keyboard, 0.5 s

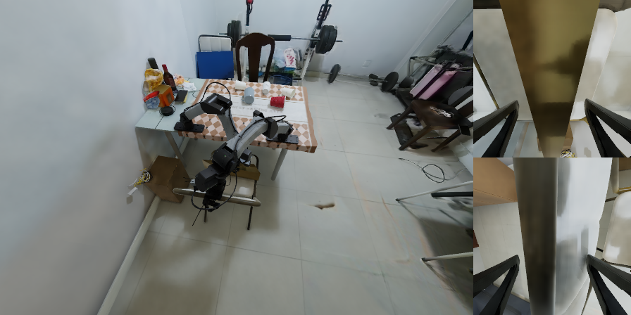R -105 674 250, -25 92 -29, 14 33 93, 98. L -4 909 586, 0 100 1, -14 1 -99, 98. Camera 737, 0 81 59, 100 0 0

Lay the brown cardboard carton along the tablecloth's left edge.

R> a5 w5 L> a1 f17
